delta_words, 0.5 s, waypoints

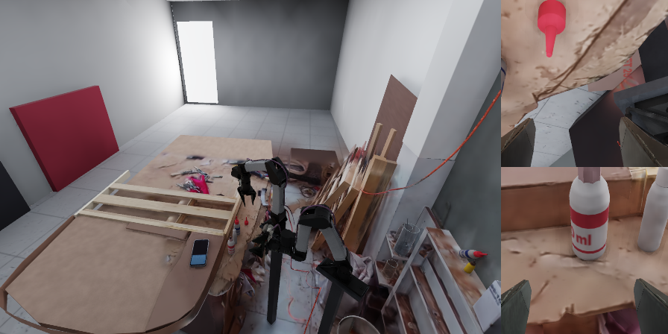R 12 957 834, -96 1 30, 30 0 96, 60. L -13 923 1134, 4 100 -5, 96 -3 28, 48. Camera 1064, 0 50 86, 100 0 0

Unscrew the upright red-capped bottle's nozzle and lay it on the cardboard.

R right 0 close 1 L left 3 up 15 away 7 tipaway 3 ccw 2 tipleft 2 open 1
